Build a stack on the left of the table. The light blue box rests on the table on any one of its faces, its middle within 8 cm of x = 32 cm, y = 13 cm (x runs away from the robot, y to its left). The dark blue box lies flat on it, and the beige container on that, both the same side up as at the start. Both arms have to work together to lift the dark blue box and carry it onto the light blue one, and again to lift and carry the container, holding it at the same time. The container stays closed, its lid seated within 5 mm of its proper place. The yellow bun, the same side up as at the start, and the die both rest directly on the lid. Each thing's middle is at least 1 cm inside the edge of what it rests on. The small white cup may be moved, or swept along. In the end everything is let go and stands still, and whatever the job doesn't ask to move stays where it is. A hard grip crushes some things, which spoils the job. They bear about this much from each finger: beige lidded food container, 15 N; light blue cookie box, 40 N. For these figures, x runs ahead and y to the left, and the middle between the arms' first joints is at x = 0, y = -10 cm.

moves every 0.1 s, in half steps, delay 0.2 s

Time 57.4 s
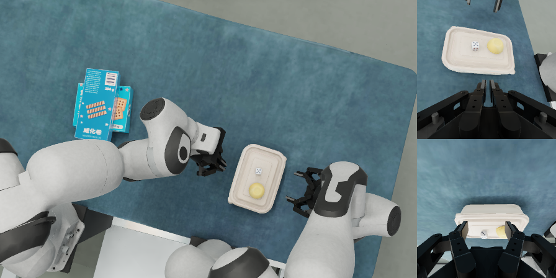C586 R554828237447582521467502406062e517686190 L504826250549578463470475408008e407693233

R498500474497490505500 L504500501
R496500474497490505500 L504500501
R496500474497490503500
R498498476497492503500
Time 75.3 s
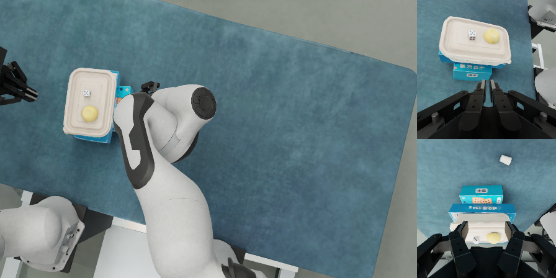C586 R443805288443582507488500401062e492684190 L375804296555578472489473404008e371684221

done
